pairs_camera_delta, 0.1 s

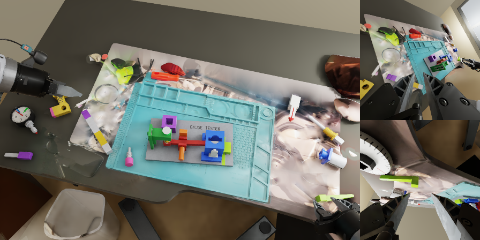R 369 208 724, -10 -27 96, -99 15 -6, 45. L -273 -63 744, 68 20 71, 67 21 -71, 19. Camera 790, 0 -48 -88

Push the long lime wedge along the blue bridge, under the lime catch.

R: position x=+6 y=+9 z=-1 rotation rx=-0.5 ry=+0.7 rz=+2.4 grip=-1 | L: position x=+0 y=+0 z=+0 grip=-1
